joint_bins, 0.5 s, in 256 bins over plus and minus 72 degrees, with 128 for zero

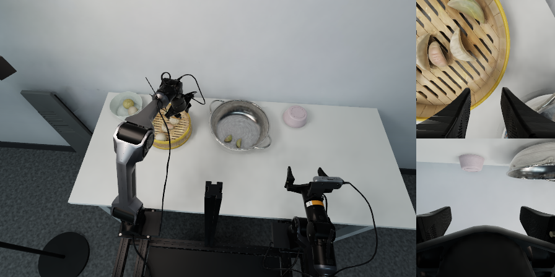R joints -1 2 -1 2 17 -4, 186 -297 187, 97 1 -25, -3 100 -4, 99. L joints -16 116 -96 -3 59 -61, 448 180 124, 22 -6 -97, 71 -67 21, 32. Camera -188 26 981, 52 3 -86, 8 -100 1

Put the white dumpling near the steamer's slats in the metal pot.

128 128 128 128 128 128 255 134 136 123 129 132 114 81
